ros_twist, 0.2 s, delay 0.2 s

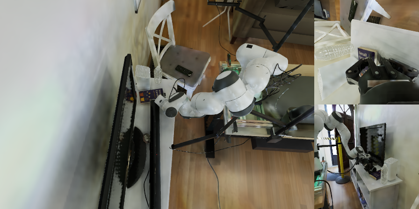R 506 20 35, 17 -65 -74, -19 72 -67, 27. Camera 500 713 1309, 3 -45 -89, -100 -7 0

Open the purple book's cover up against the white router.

twist: {linear: {x: 0.002, y: -0.007, z: 0.027}, angular: {x: 0.00, y: 0.00, z: 0.00}}
gripper: {position: 0.027}
